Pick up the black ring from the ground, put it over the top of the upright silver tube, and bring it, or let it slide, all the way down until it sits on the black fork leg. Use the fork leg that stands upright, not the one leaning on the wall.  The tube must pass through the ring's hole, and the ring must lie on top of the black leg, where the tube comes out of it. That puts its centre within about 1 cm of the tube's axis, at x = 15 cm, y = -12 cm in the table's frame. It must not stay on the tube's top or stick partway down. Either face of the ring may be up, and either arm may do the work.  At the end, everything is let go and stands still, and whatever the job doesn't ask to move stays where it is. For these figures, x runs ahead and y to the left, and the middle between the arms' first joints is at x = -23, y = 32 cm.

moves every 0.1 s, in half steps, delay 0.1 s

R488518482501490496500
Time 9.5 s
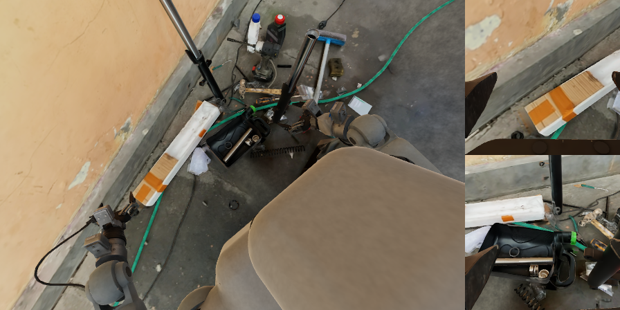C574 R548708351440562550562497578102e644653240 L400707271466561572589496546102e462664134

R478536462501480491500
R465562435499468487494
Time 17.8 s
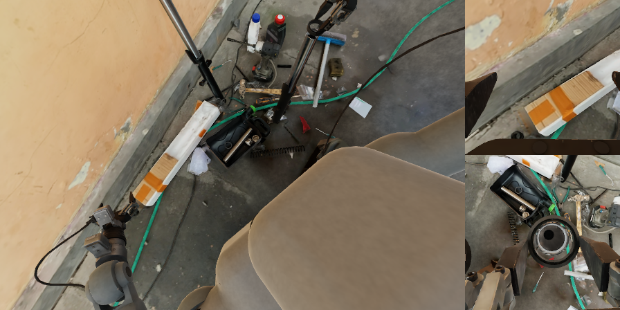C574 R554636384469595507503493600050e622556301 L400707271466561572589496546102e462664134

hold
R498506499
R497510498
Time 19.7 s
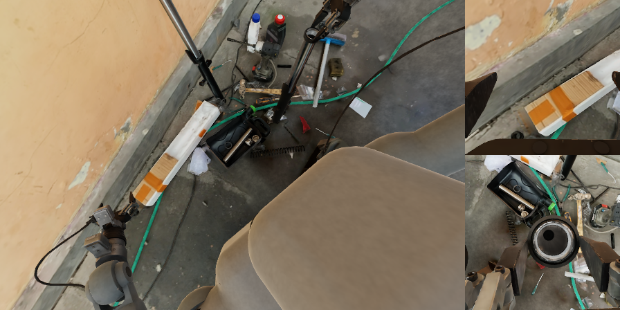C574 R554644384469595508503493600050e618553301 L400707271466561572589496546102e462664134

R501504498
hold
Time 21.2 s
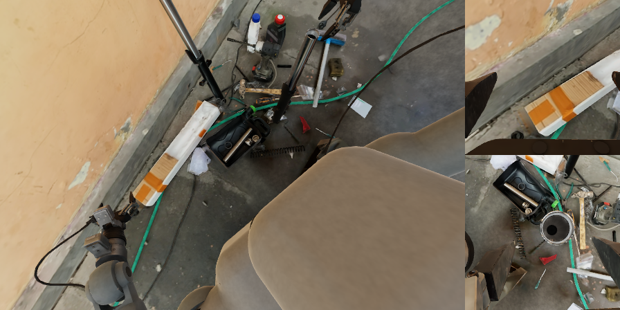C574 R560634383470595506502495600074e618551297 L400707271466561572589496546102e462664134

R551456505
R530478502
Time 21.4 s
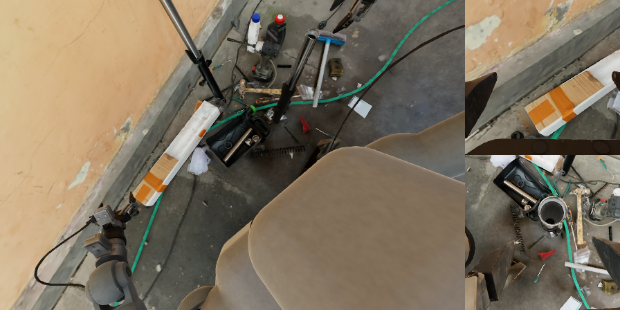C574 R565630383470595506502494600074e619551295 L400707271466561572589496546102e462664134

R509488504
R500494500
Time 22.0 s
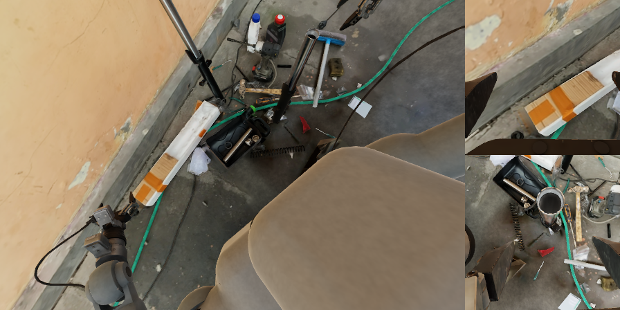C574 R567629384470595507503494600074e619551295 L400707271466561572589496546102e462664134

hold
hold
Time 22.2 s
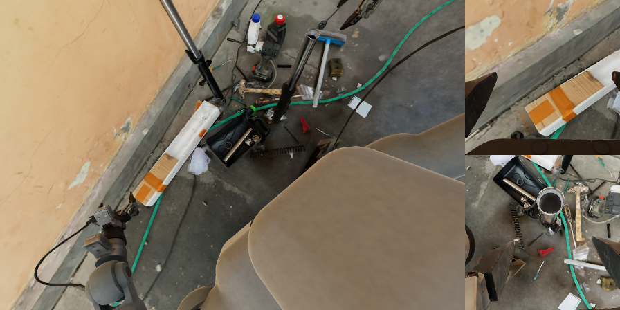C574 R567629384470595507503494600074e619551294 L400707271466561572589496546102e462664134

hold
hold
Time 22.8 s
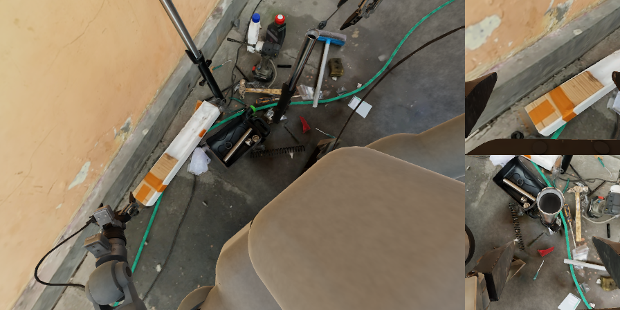C574 R567628384470595507503494600074e619551294 L400707271466561572589496546102e462664134

done
